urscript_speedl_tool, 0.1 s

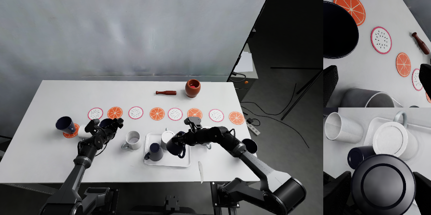R 93 762 316, -57 79 23, 81 52 26, 72. L -238 788 397, 16 62 77, 66 -65 38, 99. Camera 952, 0 84 55, 100 0 0

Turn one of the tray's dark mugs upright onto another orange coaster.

speedl(in_tool([0.073, -0.050, 0.020, 0.26, -0.04, 0.76]), a=5) # right
rq_move(175) # right
speedl(in_tool([-0.196, 0.112, -0.023, -0.74, -0.09, -0.57]), a=5) # left
rq_move(0) # left
